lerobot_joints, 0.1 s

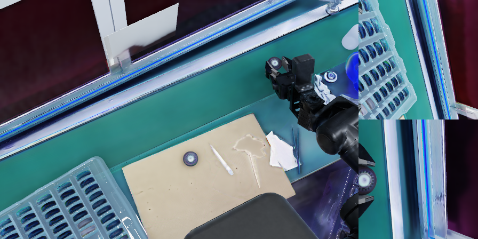R joints 22 -38 -2 -111 -46 22 -23, 452 -399 58, 87 -15 -48, -17 -99 0, 43. L joints 36 7 54 -142 -2 46 -74, 248 432 175, 74 -31 -59, -38 -93 1, 107. Camera 162 58 1068, 25 -12 -96, -43 -90 0
{"right_j1.pos": 21.8, "right_j2.pos": -38.0, "right_j3.pos": -2.3, "right_j4.pos": -111.5, "right_j5.pos": -46.0, "right_j6.pos": 22.1, "right_j7.pos": -23.0, "right_grip.pos": 40, "left_j1.pos": 36.1, "left_j2.pos": 6.9, "left_j3.pos": 54.3, "left_j4.pos": -142.1, "left_j5.pos": -1.7, "left_j6.pos": 45.8, "left_j7.pos": -73.9, "left_grip.pos": 100}

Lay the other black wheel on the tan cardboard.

{"right_j1.pos": 29.8, "right_j2.pos": -34.5, "right_j3.pos": -0.7, "right_j4.pos": -119.7, "right_j5.pos": -41.0, "right_j6.pos": 20.9, "right_j7.pos": -24.3, "right_grip.pos": 26, "left_j1.pos": 36.1, "left_j2.pos": 6.9, "left_j3.pos": 54.3, "left_j4.pos": -142.1, "left_j5.pos": -1.7, "left_j6.pos": 45.8, "left_j7.pos": -73.9, "left_grip.pos": 100}
